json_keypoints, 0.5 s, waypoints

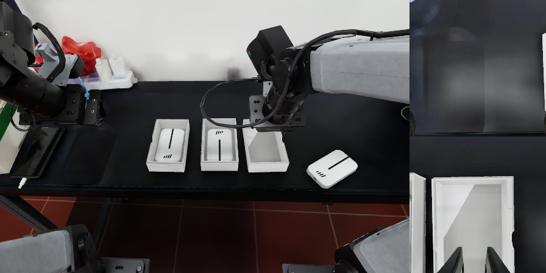R 303 -115 91, 41 1 -91, 3 -100 0, 20. L 264 282 157, 48 1 -88, 0 -100 -1, 97. Camera -94 -8 519, 65 6 -76, 4 -100 -4
{"right": {"points": [254.6, -116.2, 200.2, 302.8, -95.0, 90.5, 304.1, -134.6, 90.6]}, "left": {"points": [206.7, 281.1, 262.7, 264.3, 223.4, 156.8, 263.7, 340.7, 157.6]}}

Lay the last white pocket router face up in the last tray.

{"right": {"points": [225.9, -129.6, 198.9, 287.3, -95.1, 88.4, 262.4, -197.2, 92.7]}, "left": {"points": [208.3, 281.3, 263.6, 264.4, 222.3, 157.5, 264.9, 340.5, 157.8]}}
